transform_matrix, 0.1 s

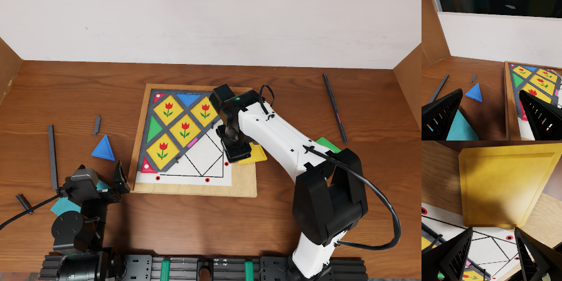R 329 -70 95, 1 1 -100, -94 -34 -1, 67. L 241 278 174, 98 12 -13, 13 -99 5, 91. Camera 48 -1 751, 43 -1 -90, 1 -100 2
right matrix: 0.345 -0.939 0.010 0.329 -0.939 -0.345 0.009 -0.070 -0.004 -0.013 -1.000 0.095; gripper: 0.067
left matrix: 0.124 0.132 0.984 0.241 0.065 -0.990 0.125 0.278 0.990 0.048 -0.131 0.174; gripper: 0.091

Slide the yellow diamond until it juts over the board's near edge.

right matrix: 0.368 -0.930 -0.008 0.322 -0.929 -0.368 0.025 -0.059 -0.026 -0.001 -1.000 0.092
left matrix: 0.123 0.132 0.984 0.241 0.065 -0.990 0.125 0.278 0.990 0.048 -0.130 0.174
